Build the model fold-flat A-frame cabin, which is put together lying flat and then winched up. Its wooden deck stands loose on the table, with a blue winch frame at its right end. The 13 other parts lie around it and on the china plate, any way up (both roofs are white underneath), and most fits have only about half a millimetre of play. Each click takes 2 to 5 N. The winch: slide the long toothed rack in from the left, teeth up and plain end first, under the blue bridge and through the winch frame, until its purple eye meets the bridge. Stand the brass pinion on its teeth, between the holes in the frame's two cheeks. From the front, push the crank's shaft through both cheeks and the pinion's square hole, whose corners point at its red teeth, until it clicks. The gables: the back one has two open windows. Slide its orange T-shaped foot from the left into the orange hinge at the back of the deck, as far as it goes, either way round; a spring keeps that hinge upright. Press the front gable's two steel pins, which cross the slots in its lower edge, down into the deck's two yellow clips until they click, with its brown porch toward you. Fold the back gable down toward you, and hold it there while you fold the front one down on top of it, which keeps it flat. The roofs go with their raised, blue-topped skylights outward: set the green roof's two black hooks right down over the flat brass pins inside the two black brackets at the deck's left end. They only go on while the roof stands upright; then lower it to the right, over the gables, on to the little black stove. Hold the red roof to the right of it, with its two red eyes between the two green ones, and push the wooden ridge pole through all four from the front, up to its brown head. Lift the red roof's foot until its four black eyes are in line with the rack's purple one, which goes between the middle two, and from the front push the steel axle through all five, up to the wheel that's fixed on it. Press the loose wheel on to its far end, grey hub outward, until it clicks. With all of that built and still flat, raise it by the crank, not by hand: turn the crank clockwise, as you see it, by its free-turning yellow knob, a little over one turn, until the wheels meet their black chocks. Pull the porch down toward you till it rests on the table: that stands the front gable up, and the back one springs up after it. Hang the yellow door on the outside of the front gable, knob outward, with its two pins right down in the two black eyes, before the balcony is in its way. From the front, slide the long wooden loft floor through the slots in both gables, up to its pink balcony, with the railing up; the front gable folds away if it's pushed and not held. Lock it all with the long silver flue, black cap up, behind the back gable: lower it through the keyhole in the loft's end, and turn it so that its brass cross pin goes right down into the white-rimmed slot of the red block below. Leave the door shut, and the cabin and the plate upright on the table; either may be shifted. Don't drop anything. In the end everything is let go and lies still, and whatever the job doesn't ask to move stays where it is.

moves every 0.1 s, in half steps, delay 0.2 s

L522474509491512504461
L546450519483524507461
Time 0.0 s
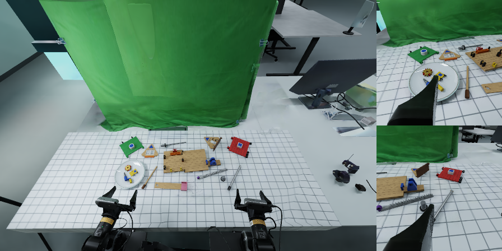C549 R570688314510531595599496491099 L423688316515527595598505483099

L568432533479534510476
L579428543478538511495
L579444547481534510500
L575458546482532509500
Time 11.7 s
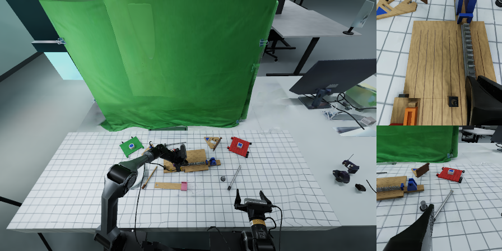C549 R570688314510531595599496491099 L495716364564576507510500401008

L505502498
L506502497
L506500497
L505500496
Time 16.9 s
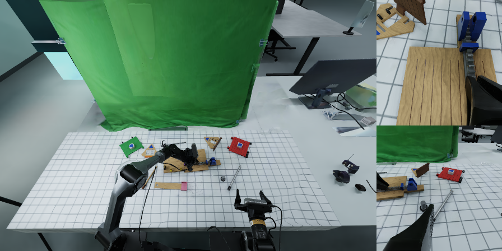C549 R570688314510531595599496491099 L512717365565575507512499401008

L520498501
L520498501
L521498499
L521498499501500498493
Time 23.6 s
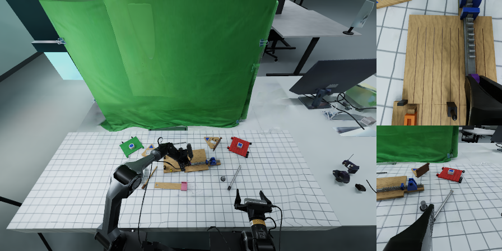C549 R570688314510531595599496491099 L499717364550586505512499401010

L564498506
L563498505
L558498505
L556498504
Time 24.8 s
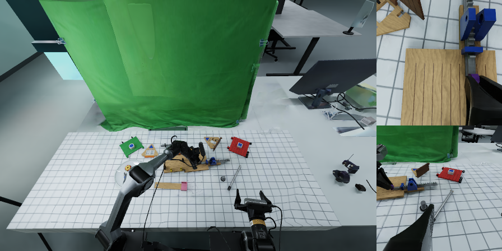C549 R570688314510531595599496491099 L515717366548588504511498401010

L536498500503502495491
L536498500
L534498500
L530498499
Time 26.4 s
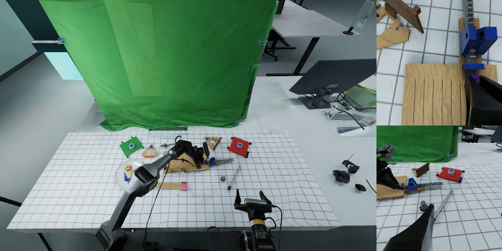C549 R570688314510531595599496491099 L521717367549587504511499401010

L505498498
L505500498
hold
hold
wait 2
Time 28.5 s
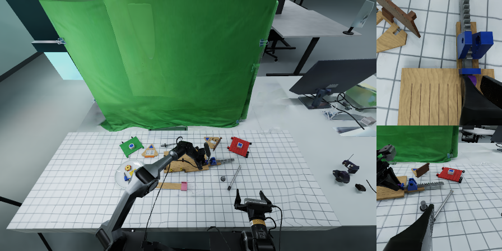C549 R570688314510531595599496491099 L522717366550587504511499401021

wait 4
L488478501
L475460501
L478464500
L487476500
L495492497
L497500496
L498500495
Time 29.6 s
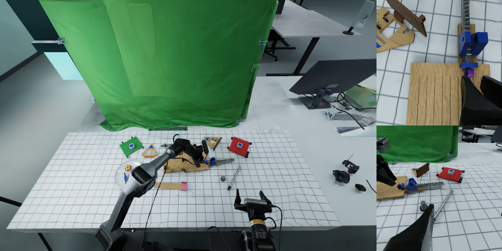C549 R570688314510531595599496491099 L519712367550586505512499401021

L498500495
L500498496
hold
hold
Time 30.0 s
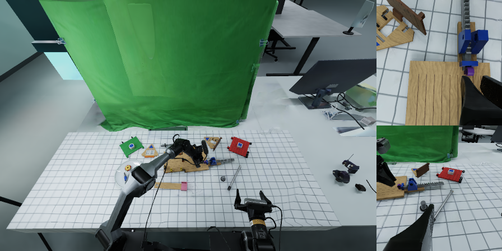C549 R570688314510531595599496491099 L519713366550587505512499401021

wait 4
L505508498
L510514498
L514516498
L514516498
L515522501
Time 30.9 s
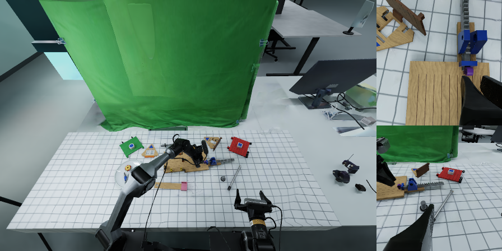C549 R570688314510531595599496491099 L519712366550586505512499401021

L514524503
L515526506
L515522506501498498500
L515516506
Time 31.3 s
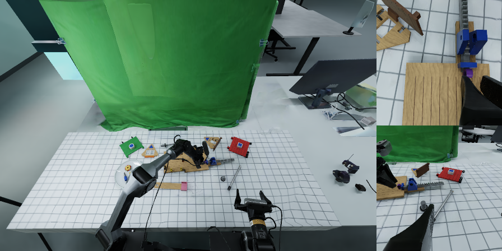C549 R570688314510531595599496491099 L520714366550587504511498401021

L512512506
L511510506
L511508506
L511508506
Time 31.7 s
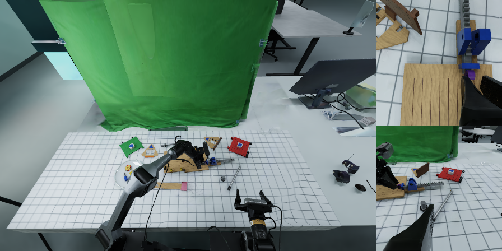C549 R570688314510531595599496491099 L520716366549587504511498401021

L509508505
L508508502
L506504501
hold
hold
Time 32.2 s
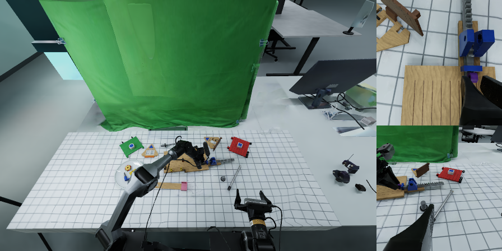C549 R570688314510531595599496491099 L521717366550587505511499401021

hold
hold
L500500500500500500479
L499500502500500500479
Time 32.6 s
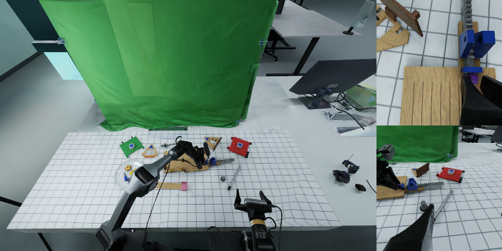C549 R570688314510531595599496491099 L522717366550586505512499401021

L498500499500500500491
L498500499500500500491
L500500500500500500491
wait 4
L503500499
L507500499
L506500501
L506500501
hold
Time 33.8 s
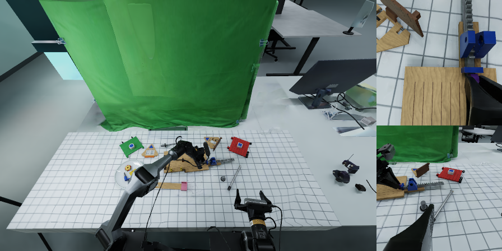C549 R570688314510531595599496491099 L522717366550586505511499401010

hold
hold
L503500499500500500514
L503500499500500500513
L503500499500500500509
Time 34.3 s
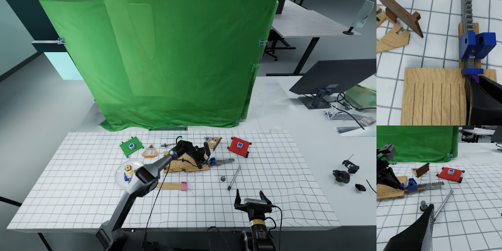C549 R570688314510531595599496491099 L522717367550586505512499401011

hold
hold
hold
hold
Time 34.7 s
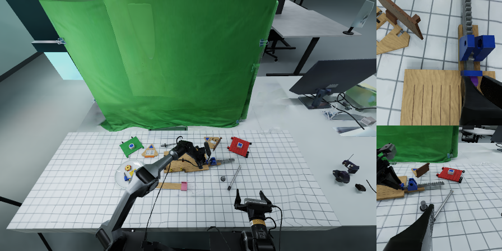C549 R570688314510531595599496491099 L523716366551586505512499401021

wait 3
L485484499
L473464500
L473468500
L482472500
L487480503
L488488501
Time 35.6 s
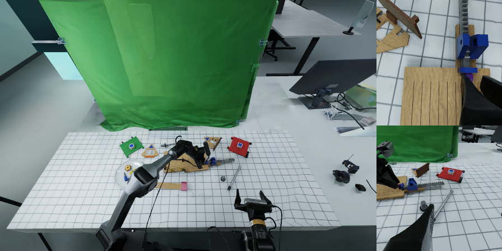C549 R570688314510531595599496491099 L522714366550586505512499401021

L488488501
L488488501
L493490501
L496492500
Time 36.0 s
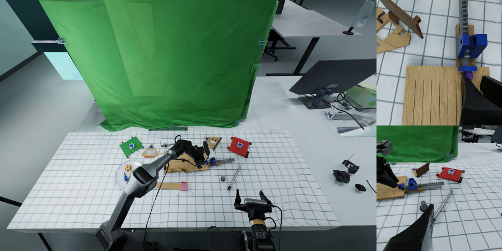C549 R570688314510531595599496491099 L521713366550586505511499401021

hold
hold
hold
hold
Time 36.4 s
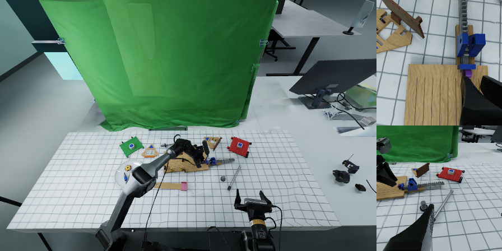C549 R570688314510531595600496491099 L520712366550586505511499401021

L475498518502488501540
L450496535501476503540
L441492548504470502533
L435490556504466500514
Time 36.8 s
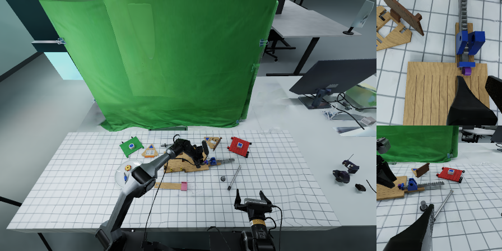C549 R570688314510531595599496491099 L518712366549587505513498401046

L431488555507464499500
L434490549505466498500
L430490545507466499500
L426490543507466499500
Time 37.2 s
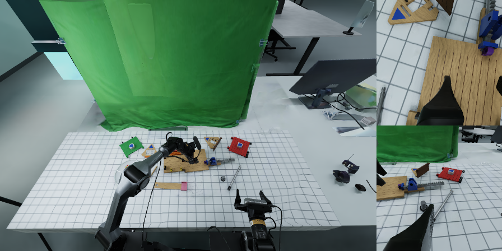C549 R570688314510531595600496491099 L507711373547587514531499405069

L427490541507466499500
L426490538507466499500
L421490536507466499500
L423490532507466499500
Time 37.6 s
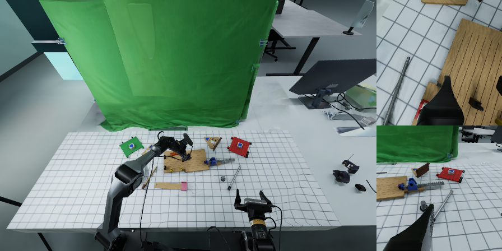C549 R570688314510531595600496491099 L494710378543587523547500412069

L420490529508466497500
L418490528508466497500
L420492524508468497500
L417492520510468498500
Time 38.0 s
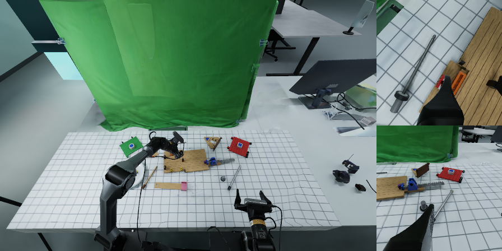C549 R570688314510531595600496491099 L481709382537587532563501422069

L416492515510466498500
L415492512510466498500
L414492510510468498500
L414494505511468497500
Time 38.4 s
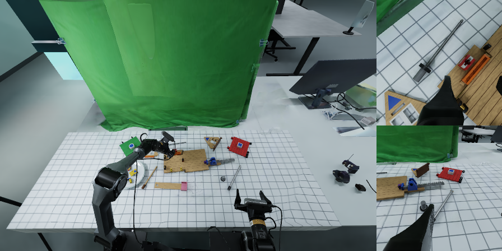C549 R570688314510531595600496491099 L467708383531586540576503435069

L415494503511468497500
L415496499511468497500
L415496494513468497500
L415496490513468497500
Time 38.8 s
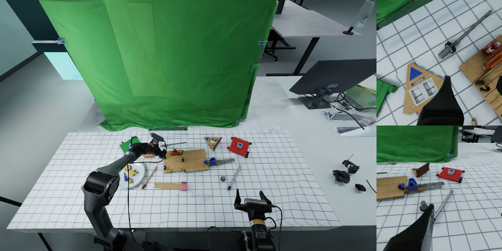C549 R570688314510531595600496491099 L452708382524585547586503449069

L417498486513468497500
L417498482513468497500
L418500480513468497500
L446498490511480497500
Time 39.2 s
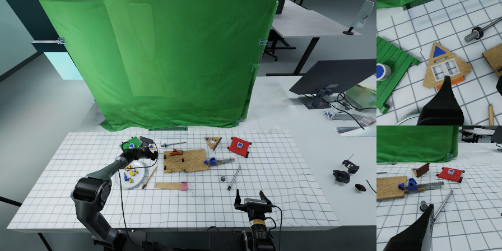C549 R570688314510531595600496491099 L438708378516583554594504466069

L449498485511480497500
L444500478513478497500
L431502469513472496500
L451500481511480497500
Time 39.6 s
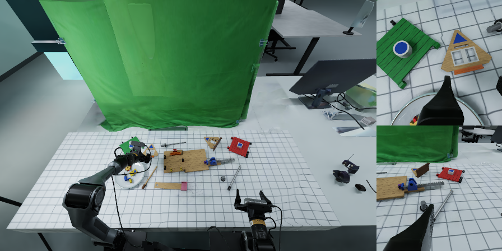C549 R570688314510531595600496491099 L427709373509581558598504479069

L453500478513480497500
L449502469513476496500
L445504463514474494500
L456502475512478495500
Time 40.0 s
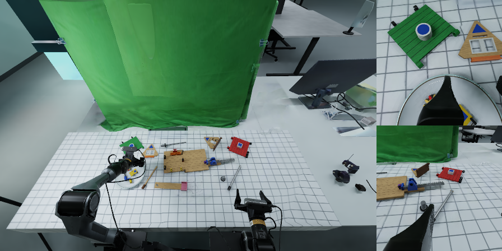C549 R570688314510531595600496491099 L418710367503579562600503491069

L466500478512482495500
L472498481511486497500
L474500480511488497500
L479498485510490498500
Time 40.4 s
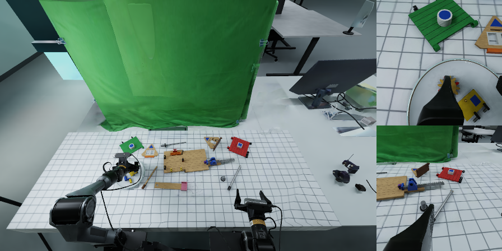C549 R570688314510531595600496491099 L411712360497576564600500505069

L483498489510492498500
L486496493510492498500
L489496494508494497500
L489496494508494497500
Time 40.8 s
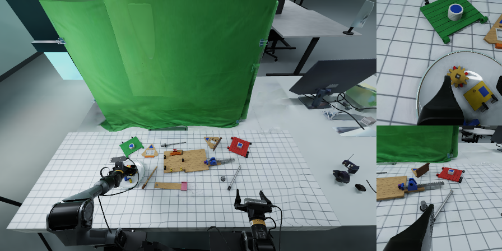C549 R570688314510531595600496491099 L407713356494575566599499510069

L488496496507494499500
L490496497507494499500
L493496501507496499500
L495496504506498501500
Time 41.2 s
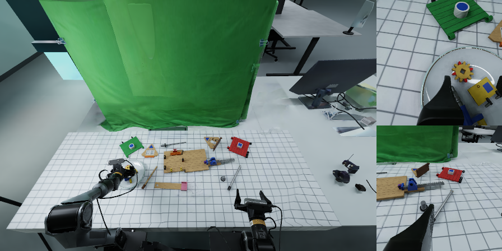C549 R570688314510531595600496491099 L406713354492574567599497514069

L498494508
L500494509
L500494509
L500494509
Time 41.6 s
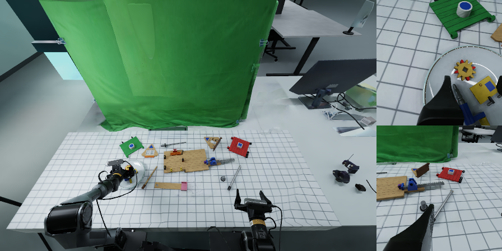C549 R570688314510531595600496491099 L405713353491574567599497516069

L499496506
L500498504
hold
hold
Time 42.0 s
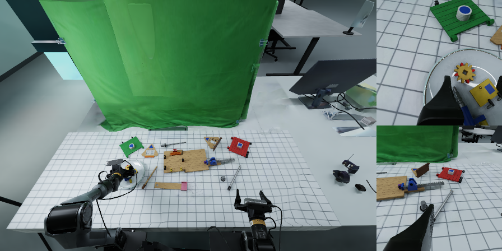C549 R570688314510531595600496491099 L405712354491572569599497516069

hold
L498514512500500500486
L496522521501500498486
L495526527501500498493
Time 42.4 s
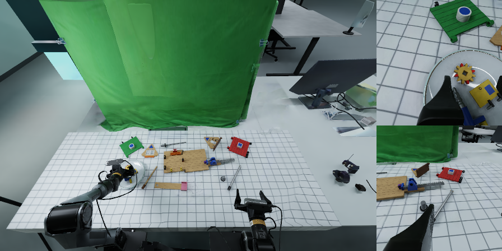C549 R570688314510531595600496491099 L405712354491572569599497516066

L497516523
L497514523
L496512521
L495512518
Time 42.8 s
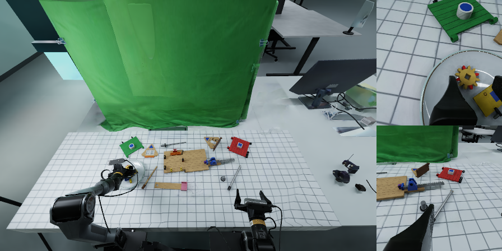C549 R570688314510531595600496491099 L405716357492572569599497515056

L497508514
L497510514
L496510516
L495512518
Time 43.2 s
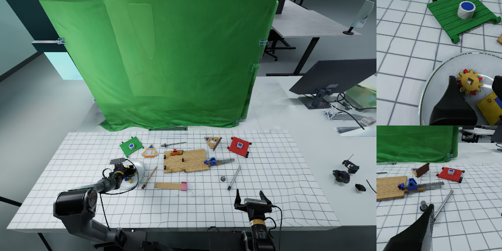C549 R570688314510531595600496491099 L404718359492572569599497515056

L497508514
L498504508
L497500505
L497500505
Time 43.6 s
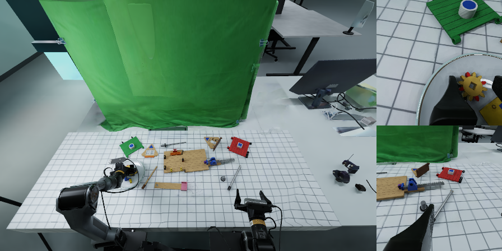C549 R570688314510531595600496491099 L404720361492572569599497515056

L498500504
L498500504
hold
hold
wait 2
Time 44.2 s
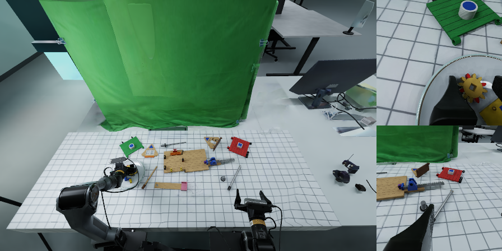C549 R570688314510531595600496491099 L404720361492572569599497515056

L500500500501500498460
L500500500501500498460
L500500500501500498460
L502500501500500500463
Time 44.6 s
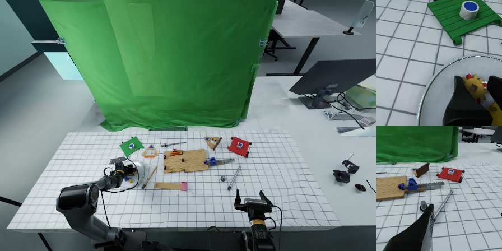C549 R570688314510531595600496491099 L404720361492572569599496516039

L500500500500500500463
L500500500500500500463
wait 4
R475488514500486504464 L504482500
R450476528503474508464 L506462501
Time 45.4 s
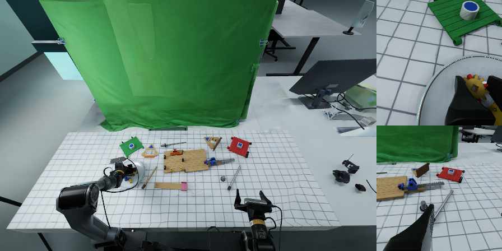C549 R570688314510531595600497491099 L404720361492572569599496516038

R449470530504474509479 L504460500500502500490
R441462532505472512500 L530462507495506497490
R432464535505470512500 L555468511489510494490
R439468531505472512500 L560474511488512494490
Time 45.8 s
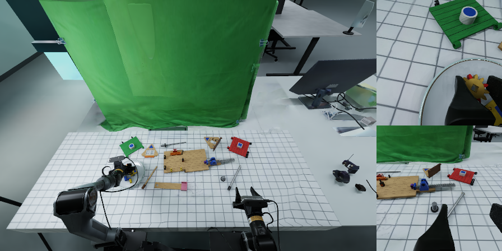C549 R563687317497532595600499503063 L404716362492572569599496516038

R438470529505474512500 L569480506486514493490
R436472528503474513500 L580484503485516490490
R429472529503474513500 L589484501482518486490
R448476523503482511500 L566486498488512489490
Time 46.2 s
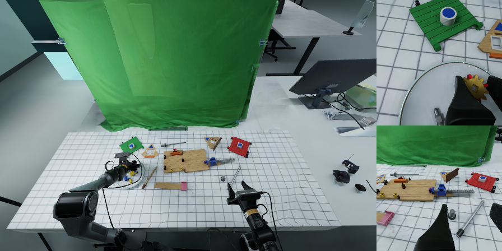C549 R553683322480531593598505519063 L413714364499577563599494509038

R444480521503482511500 L568486495488514489490
R434484520502478510500 L579486491487516486490
R421484522501474512500 L590482490485520486490
R442484517503482508500 L570486491489516490490
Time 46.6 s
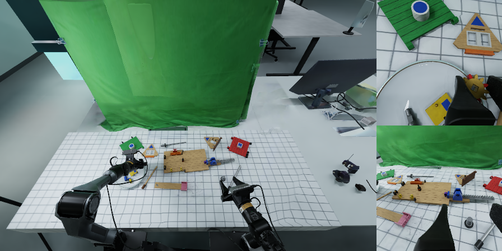C549 R543681325467530589594510532063 L425712364508582557599489502038

R439486514503482508500 L569486484488516489490
R429492511502480510500 L575486480487518486490
R415494512501476512500 L591484477485522486490
R438492511503482508500 L569488479488518489490
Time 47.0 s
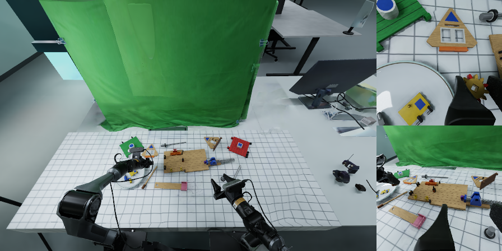C549 R532681327455529584589515543063 L436710363518584551598483494038

R436494505503482508500 L568486477488518489490
R426500500503480508500 L575484471489520487490
R414504496502476510500 L589480467487524486490
R439498500503484508500 L566484473489518487490
